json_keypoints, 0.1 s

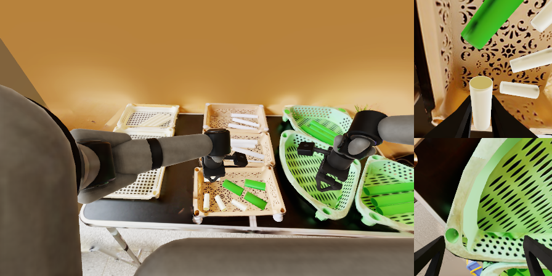R 420 -309 127, 0 0 -100, 83 -56 0, 79. L 461 41 72, 0 0 -100, -99 -11 0, 19. Base. Camera 64 60 677, 70 0 -72, 0 -100 0
{"right": {"points": [419.0, -309.1, 247.0, 378.4, -280.9, 127.0, 460.7, -336.3, 127.1]}, "left": {"points": [461.1, 41.0, 192.1, 442.1, 38.9, 72.1, 480.5, 43.1, 72.1]}, "base": [0.0, 0.0, 0.000]}

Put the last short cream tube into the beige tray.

{"right": {"points": [418.0, -311.3, 247.1, 376.9, -283.0, 127.0, 459.8, -339.0, 127.1]}, "left": {"points": [459.9, 41.4, 188.6, 444.0, 39.5, 68.6, 476.4, 43.1, 68.7]}, "base": [0.0, 0.0, 0.001]}
